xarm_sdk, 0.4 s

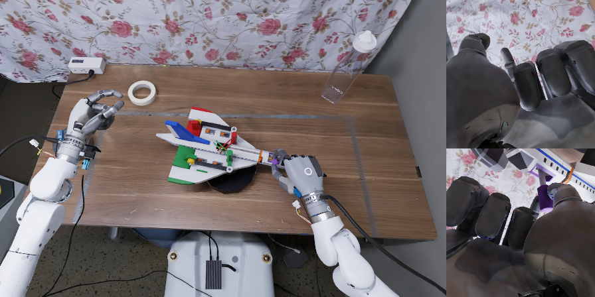R 462 -152 206, 55 38 -75, -83 15 -53, 12, tips -34 -157 229, -33 -178 232, -13 -144 135, 8 -147 132, 28 -154 129. L 575 288 349, 35 -93 2, 91 34 -25, 20, tips -58 150 224, -58 179 224, -25 147 126, -5 154 128, 13 161 121. Camera 149 4 947, 43 0 -90, 2 -100 1
right.set_servo_cartesian([462.1, -151.8, 206.4, -144.6, 23.7, -84.5])
right.set_gripper_position(110)
right.move_thumb(-34.0, -156.7, 229.0)
right.move_index(-33.3, -178.0, 231.8)
right.move_middle(-13.0, -144.2, 134.9)
right.move_ring(7.9, -146.9, 131.7)
right.move_little(28.5, -154.0, 128.9)
left.set_servo_cartesian([574.9, 288.0, 349.2, -84.9, 75.2, -154.4])
left.set_gripper_position(181)
left.move_thumb(-57.9, 150.3, 223.5)
left.move_index(-57.8, 179.1, 224.0)
left.move_middle(-24.8, 147.1, 125.9)
left.move_ring(-5.4, 153.7, 128.3)
left.move_little(12.7, 160.8, 120.6)

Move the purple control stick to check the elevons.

right.set_servo_cartesian([462.0, -150.5, 206.4, -144.5, 23.9, -84.5])
right.set_gripper_position(225)
right.move_thumb(-37.4, -151.0, 231.5)
right.move_index(-33.9, -179.8, 232.5)
left.set_servo_cartesian([574.8, 287.7, 349.3, -85.0, 75.2, -154.4])
left.set_gripper_position(201)
left.move_thumb(-57.6, 151.0, 223.3)
left.move_index(-57.5, 178.3, 223.8)
